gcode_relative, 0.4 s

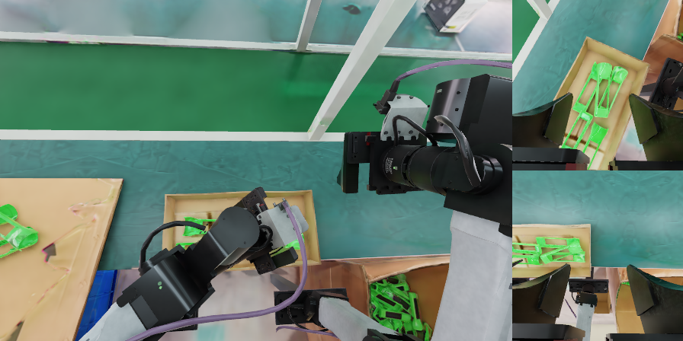R 280 -249 305, 47 0 -88, 3 -100 1, 86. L 199 -76 213, 37 -76 -54, -91 -42 -2, 87. Camera 148 -3 701, 35 -8 -93, -3 -100 8

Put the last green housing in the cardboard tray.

T1 G91 G1 X0.0 Y0.0 Z0.0 A0.0 B0.0 C0.0 S87.0
T2 G91 G1 X1.4 Y-1.3 Z7.8 A-0.5 B-0.5 C-0.1 S86.9
